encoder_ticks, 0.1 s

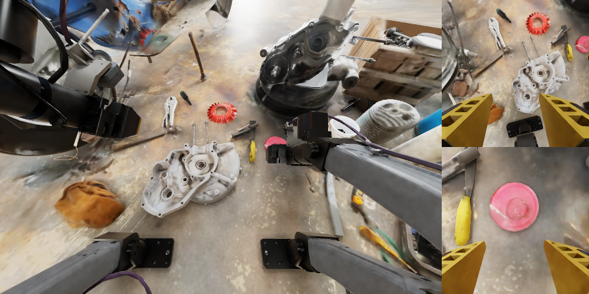R joints -3 79 38 -24 -1 0, 296 -244 53, 43 -2 -90, -5 -100 0, 86. L joints -1 71 89 -80 7 13, 259 207 293, 45 -12 -89, -26 -97 0, 67. Camera 53 -19 531, 51 1 -86, 0 -100 -1
2010,2946,2486,1772,2041,2044,86,2038,2859,3057,1134,2125,2191,67

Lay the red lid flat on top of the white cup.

2007,3013,2473,1851,2038,2036,93,2038,2859,3057,1134,2125,2191,68
